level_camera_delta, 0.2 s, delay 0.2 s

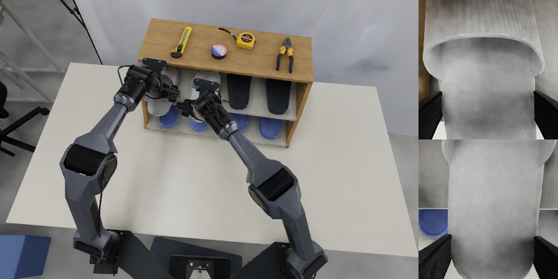R -11 727 436, -8 90 44, 98 16 -14, 72. L -152 728 514, 6 90 43, 98 2 -17, 83. Camera 893, 3 91 42, 100 -3 0

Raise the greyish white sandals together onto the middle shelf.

R497509503500499500465 L503510501498500499466
